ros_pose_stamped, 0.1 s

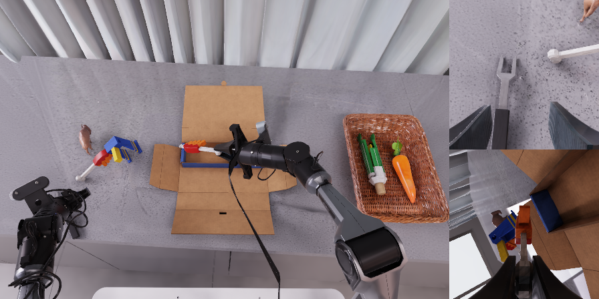R 408 8 121, 34 83 -44, -46 -26 -85, 11. L 264 405 94, 53 32 -79, 57 -82 6, 44. Camera -3 -10 854, 49 0 -87, 1 -100 0
right_pose: {position: {x: 0.4075, y: 0.0078, z: 0.1208}, orientation: {x: -0.793, y: 0.298, z: -0.016, w: 0.531}}
right_gripper: {position: 0.0114}
left_pose: {position: {x: 0.2635, y: 0.4055, z: 0.0942}, orientation: {x: -0.899, y: -0.294, z: -0.317, w: 0.072}}
left_gripper: {position: 0.0441}

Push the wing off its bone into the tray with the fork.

right_pose: {position: {x: 0.4077, y: 0.0077, z: 0.1151}, orientation: {x: -0.797, y: 0.297, z: -0.012, w: 0.525}}
right_gripper: {position: 0.0000}
left_pose: {position: {x: 0.2562, y: 0.4152, z: 0.0932}, orientation: {x: -0.902, y: -0.286, z: -0.307, w: 0.098}}
left_gripper: {position: 0.0452}
